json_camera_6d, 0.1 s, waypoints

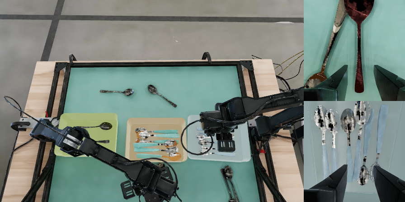R 276 127 939, 2 41 91, 5 -91 41, 29. L -15 332 913, 5 47 88, -94 31 -11, 30. Camera 1016, -2 -42 -91
{"right": {"position": [0.276, 0.127, 0.939], "rotation": [-0.998, -0.039, 0.044, 0.054, -0.911, 0.408], "gripper": 0.029}, "left": {"position": [-0.015, 0.332, 0.913], "rotation": [0.328, 0.826, -0.459, -0.943, 0.312, -0.114], "gripper": 0.030}}

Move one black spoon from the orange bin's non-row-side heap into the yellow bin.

{"right": {"position": [0.276, 0.127, 0.940], "rotation": [-0.999, -0.038, 0.038, 0.050, -0.911, 0.410], "gripper": 0.031}, "left": {"position": [-0.015, 0.334, 0.919], "rotation": [0.327, 0.830, -0.452, -0.944, 0.311, -0.111], "gripper": 0.030}}
